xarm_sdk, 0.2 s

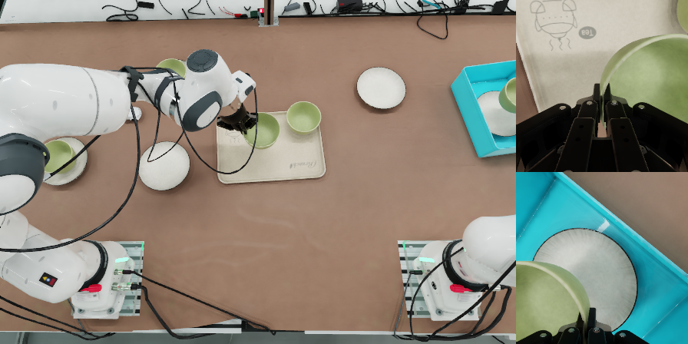R 482 -862 144, 17 16 -97, -68 -69 -23, 6. L 404 87 147, 0 -20 -98, -1 -98 20, 6. Camera -39 22 1038, 32 2 -95, 0 -100 -2
right.set_servo_cartesian([482.4, -861.6, 143.7, -166.7, -0.4, -44.6])
right.set_gripper_position(56)
left.set_servo_cartesian([403.5, 87.4, 146.8, 168.7, -0.4, -0.6])
left.set_gripper_position(56)

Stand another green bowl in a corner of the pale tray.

right.set_servo_cartesian([478.4, -866.1, 163.5, -169.1, 0.0, -45.6])
right.set_gripper_position(0)
left.set_servo_cartesian([411.2, 61.6, 115.6, 169.2, 0.1, -0.2])
left.set_gripper_position(0)
